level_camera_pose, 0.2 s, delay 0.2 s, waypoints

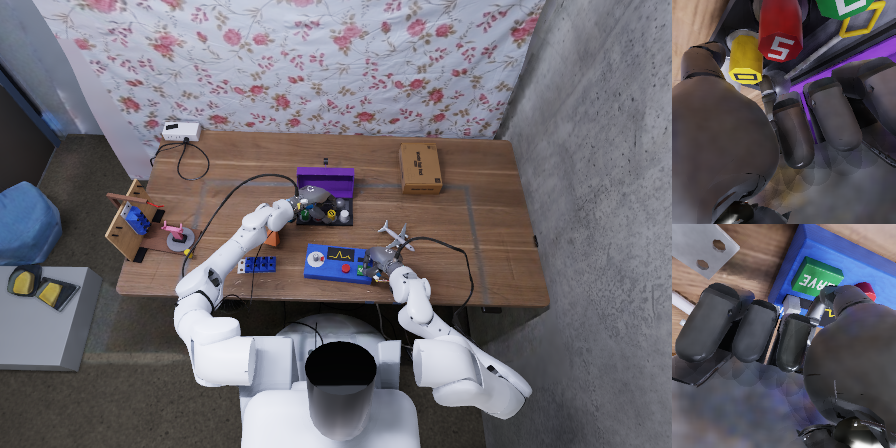R 118 1228 520, -30 95 -8, -27 -17 -95, 0, tips -48 -160 222, -50 -164 224, -21 -142 134, -1 -145 130, 17 -145 120. L 10 1268 749, 27 96 -6, 24 -1 97, 42, tips -79 142 216, -79 195 217, -35 150 115, -16 152 116, 7 158 113. Camera 1306, 2 87 49, 100 -2 0
R529807380470595492473483405000t500500500i500500500m500500500r500500500l500500500 L502817437527596494524499597042t500500500i500500500m500500500r500500500l500500500

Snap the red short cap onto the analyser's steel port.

R530807380470595493473484405000 L500808437527596494524499597045t500501500i500499500
